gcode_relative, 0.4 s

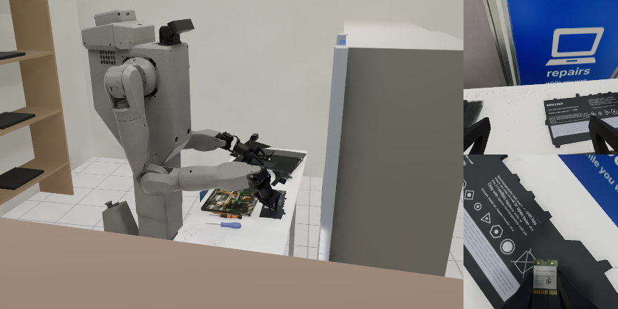R 548 15 19, 20 46 -86, 87 -50 -6, 21. L 441 236 138, 93 -2 -37, -1 -100 2, 89. Camera 958 -1660 887, -32 88 -34, 94 34 0

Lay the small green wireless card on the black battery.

T1 G91 G1 X-0.2 Y-1.1 Z-0.3 A-0.1 B0.1 C-0.1 S36.1
